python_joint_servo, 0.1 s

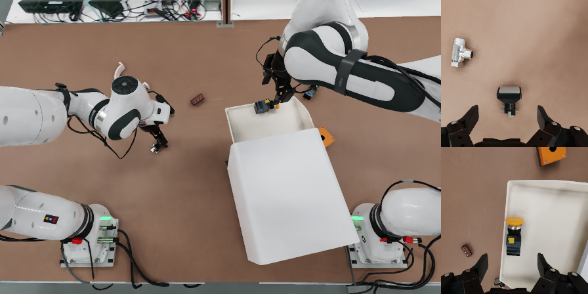R joints -3 -10 42 -120 20 115 102, 367 -132 322, -8 18 -98, -94 -34 1, 76. L joints -13 -4 -25 -155 -3 151 15, 323 280 92, -1 -1 -100, -77 -64 1, 86. Camera -78 8 1035, 35 2 -94, 0 -100 -2
right.servo_j([-0.045, -0.179, 0.738, -2.094, 0.347, 2.014, 1.783])
right.gripper.move(0.076)
left.servo_j([-0.232, -0.071, -0.441, -2.704, -0.055, 2.640, 0.263])
left.gripper.move(0.086)

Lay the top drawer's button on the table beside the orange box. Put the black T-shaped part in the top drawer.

right.servo_j([-0.055, -0.177, 0.747, -2.096, 0.328, 2.025, 1.786])
left.servo_j([-0.226, -0.070, -0.445, -2.709, -0.032, 2.649, 0.219])
